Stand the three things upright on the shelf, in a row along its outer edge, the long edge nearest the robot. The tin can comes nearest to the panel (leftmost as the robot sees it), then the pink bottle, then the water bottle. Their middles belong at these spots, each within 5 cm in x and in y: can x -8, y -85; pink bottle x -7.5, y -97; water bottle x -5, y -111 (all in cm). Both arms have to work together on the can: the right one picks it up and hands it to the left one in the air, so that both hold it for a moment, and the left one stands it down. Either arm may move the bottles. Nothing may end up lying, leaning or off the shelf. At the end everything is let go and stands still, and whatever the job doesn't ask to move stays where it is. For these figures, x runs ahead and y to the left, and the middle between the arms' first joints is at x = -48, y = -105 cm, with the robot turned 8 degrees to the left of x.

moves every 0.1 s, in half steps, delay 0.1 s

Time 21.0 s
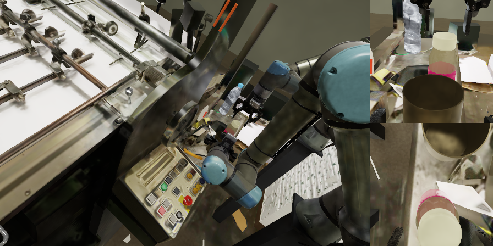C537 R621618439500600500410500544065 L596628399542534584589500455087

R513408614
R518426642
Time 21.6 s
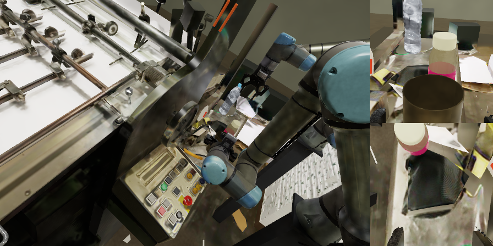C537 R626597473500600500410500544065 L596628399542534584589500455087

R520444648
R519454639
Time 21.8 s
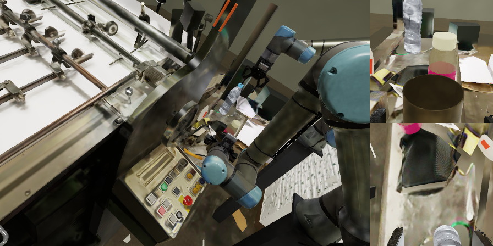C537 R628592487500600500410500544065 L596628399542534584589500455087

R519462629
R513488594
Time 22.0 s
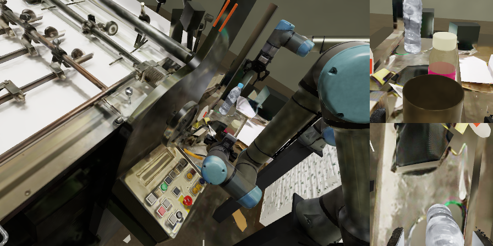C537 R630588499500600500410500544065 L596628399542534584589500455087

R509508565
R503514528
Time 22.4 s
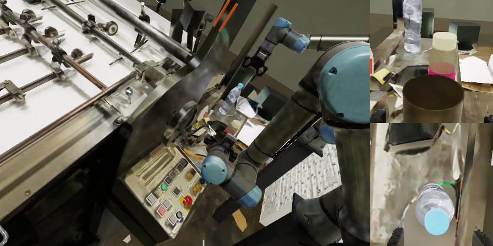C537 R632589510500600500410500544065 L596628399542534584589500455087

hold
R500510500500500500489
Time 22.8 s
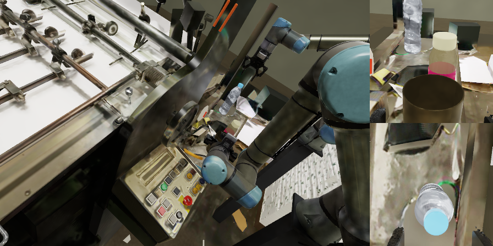C537 R632590510499600500410500544059 L596628399542534584589500455087

R501554502
R501558502
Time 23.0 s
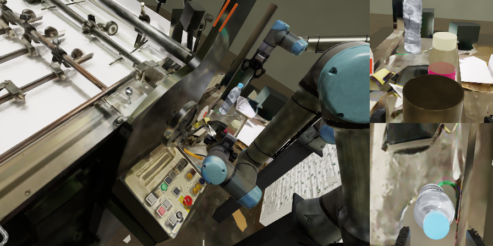C537 R631593510499600500410499544054 L596628399542534584589500455087

R500556500
R500542500
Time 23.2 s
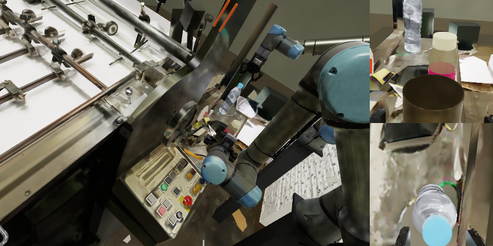C537 R631599510499600500410499544054 L596628399542534584589500455087

R502532499
R502516499
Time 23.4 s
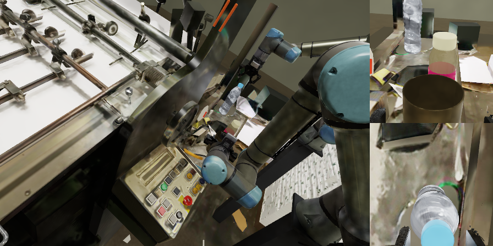C537 R631602511499600500410499544054 L596628399542534584589500455087

R502508499
hold
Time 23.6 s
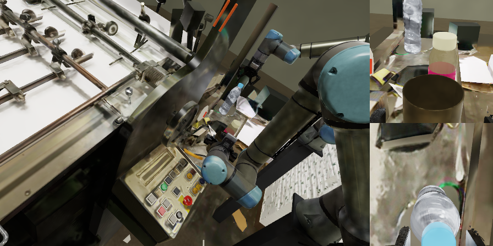C537 R631604510499600500410499544054 L596628399542534584589500455087

hold
hold
R501498502500500500460
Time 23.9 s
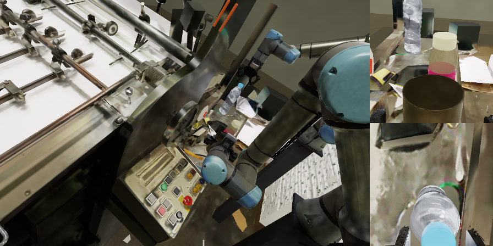C537 R631604510499600500410499544054 L596628399542534584589500455087

R501498502500500500460
R500498500500500500460
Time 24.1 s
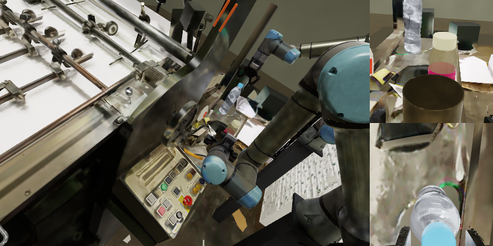C537 R632604510499600500410500544045 L596628399542534584589500455087

R500498500500500500463
R500498500500500500470
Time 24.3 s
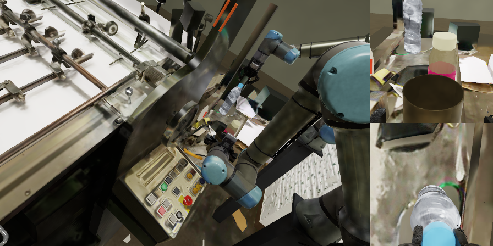C537 R632604511500600500410500544030 L596628399542534584589500455087

R500498500500500500470
R500482500500500500470
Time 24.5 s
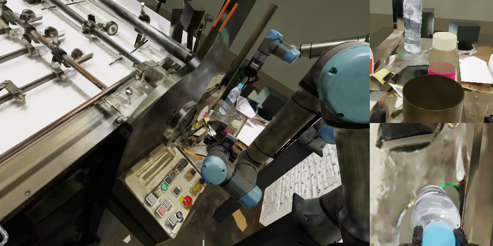C537 R632604510500600500410500544030 L596628399542534584589500455087

R500466500
R501440484
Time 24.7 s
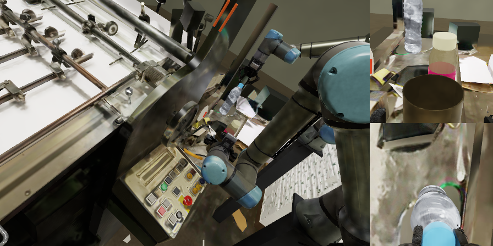C537 R632603510500600500410500544030 L596628399542534584589500455087

R503426470
R508430425
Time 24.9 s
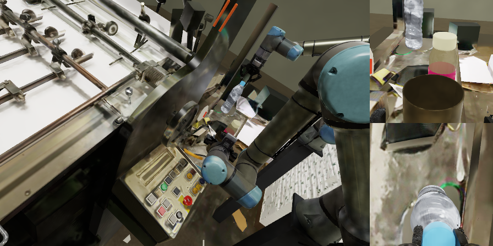C537 R632598509500600500410500544030 L596628399542534584589500455087

R513446395
R520476363
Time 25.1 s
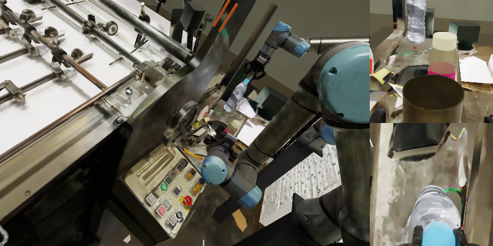C537 R633591502500600500410500544030 L596628399542534584589500455087

R523492360
R522520366
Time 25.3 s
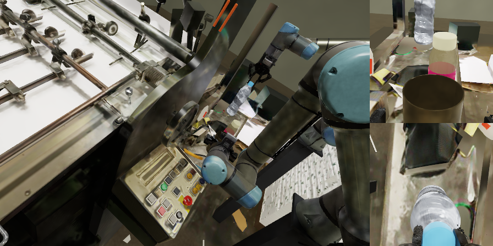C537 R635589489500600500410500544030 L596628399542534584589500455087

R518536378
R512556417
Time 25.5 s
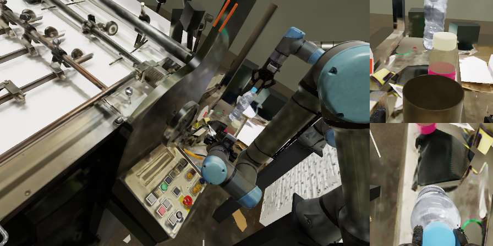C537 R637591477500600500410500544030 L596628399542534584589500455087

R507562451
R501552484
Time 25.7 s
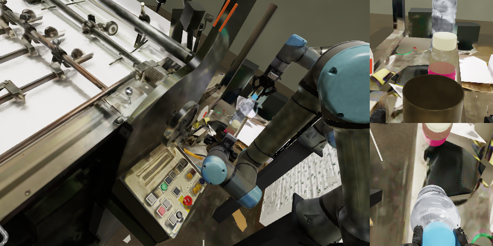C537 R638597470500600500410500544030 L596628399542534584589500455087

R500540493
R498522501
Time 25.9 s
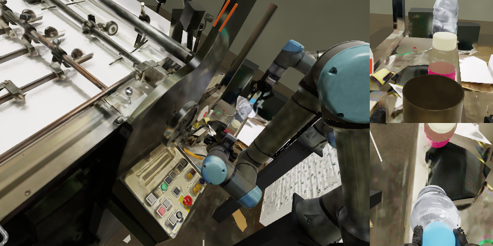C537 R638601468500600500410500544030 L596628399542534584589500455087

R500518500
R500508500
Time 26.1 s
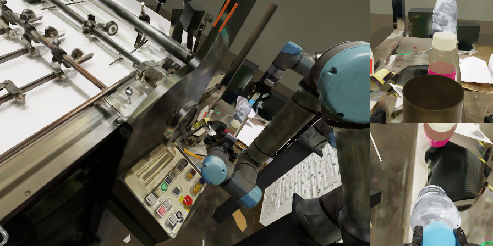C537 R638603469500600500410500544030 L596628399542534584589500455087

R500504500
hold
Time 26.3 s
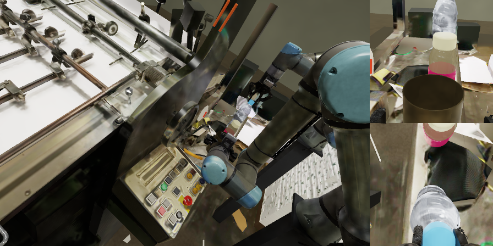C537 R638604469499600500410499544030 L596628399542534584589500455087

hold
R500502500500500500540
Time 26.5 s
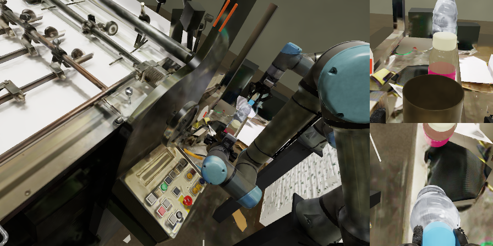C537 R638604469499600500410499544030 L596628399542534584589500455087

R500500500500500500540
R500488500500500500540
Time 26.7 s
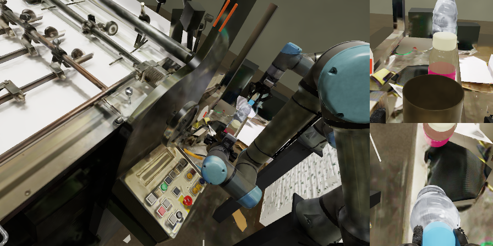C537 R638604469499600500410499544034 L596628399542534584589500455087

R502478499499500498540
R500452500500500500536
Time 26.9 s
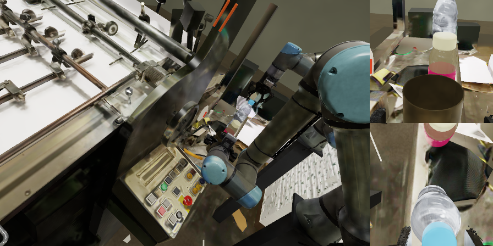C537 R638603468500600500410500544058 L596628399542534584589500455087

R497438500500500500524
R496426501501500502511
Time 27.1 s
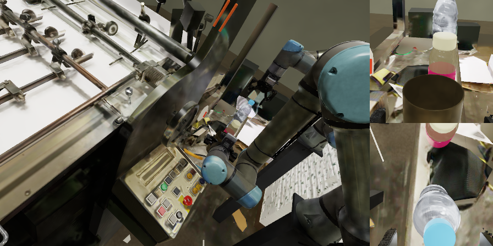C537 R639599468500600500410500544082 L596628399542534584589500455087

R497428500
R498442501
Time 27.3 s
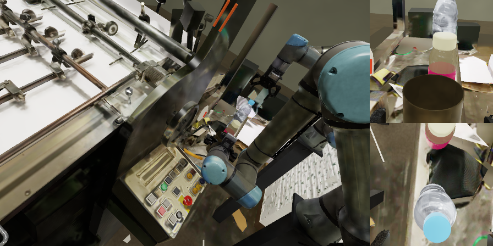C537 R638593468500600500410500544087 L596628399542534584589500455087

R498454501
R498476501
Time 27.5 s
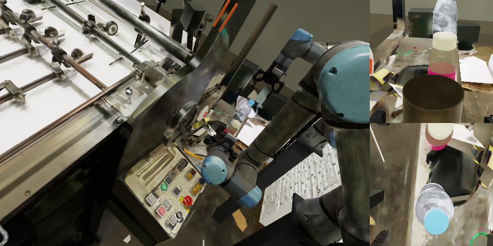C537 R638588468500600500410500544087 L596628399542534584589500455087

R498488501
hold
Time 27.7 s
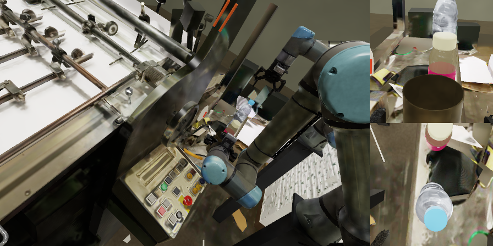C537 R638586468500600500410500544087 L596628399542534584589500455087

hold
hold
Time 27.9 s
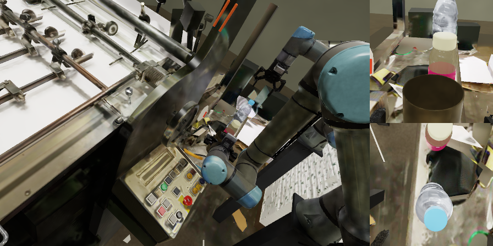C537 R638586468500600500410500544087 L596628399542534584589500455087

hold
hold
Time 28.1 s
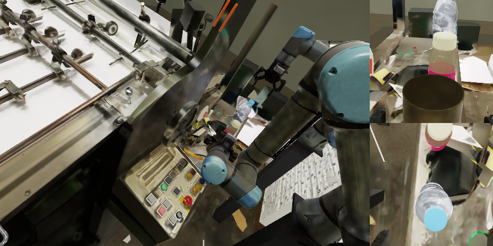C537 R638586468500600500410500544087 L596628399542534584589500455087

hold
hold
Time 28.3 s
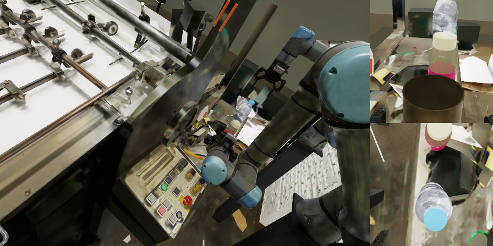C537 R638586468500600500410500544087 L596628399542534584589500455087

hold
hold
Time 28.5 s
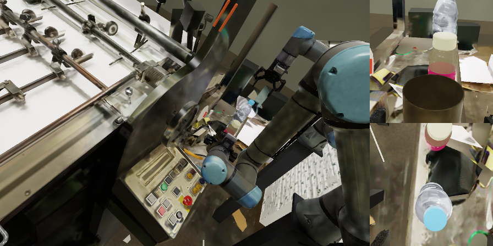C537 R638586468500600500410500544087 L596628399542534584589500455087

hold
hold
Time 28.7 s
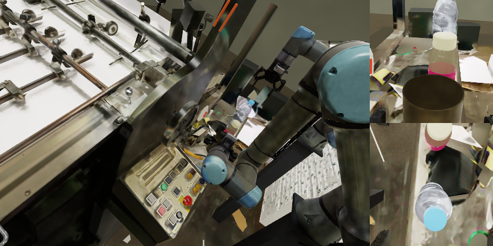C537 R638586468500600500410500544087 L596628399542534584589500455087

hold
hold
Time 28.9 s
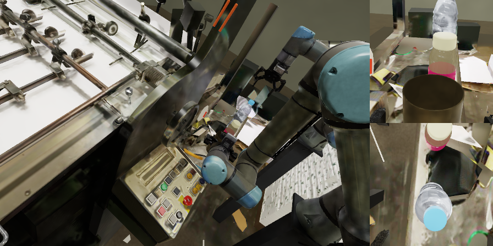C537 R638586468500600500410500544087 L596628399542534584589500455087

done
